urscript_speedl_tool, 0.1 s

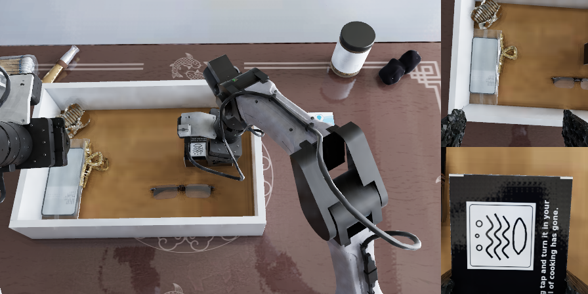R -35 808 367, -34 94 -6, -2 6 100, 57. L -286 551 264, -2 90 43, 100 -1 6, 74. Camera 860, -2 91 42, 100 2 0

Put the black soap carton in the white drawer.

speedl(in_tool([-0.005, 0.000, 0.026, 0.00, 0.00, 0.00]), a=5) # right
rq_move(114) # right
speedl(in_tool([0.000, 0.000, 0.000, 0.00, 0.00, 0.00]), a=5) # left
rq_move(54) # left
